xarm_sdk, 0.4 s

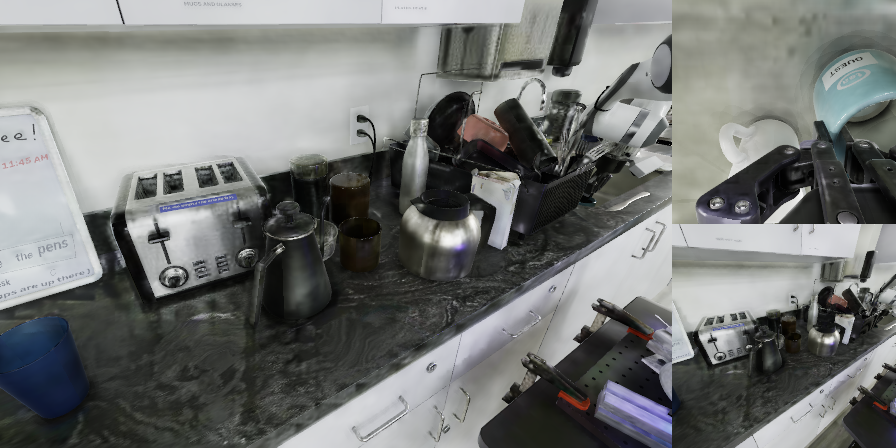R 463 -594 93, 18 0 -98, 1 100 0, 10. Camera 54 634 583, 75 -44 -50, -52 -85 -3
arm.set_servo_cartesian([463.3, -593.6, 93.1, 180.0, 10.5, 179.5])
arm.set_gripper_position(95)

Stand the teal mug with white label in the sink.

arm.set_servo_cartesian([462.7, -593.0, 85.3, 180.0, 10.3, 179.5])
arm.set_gripper_position(4)
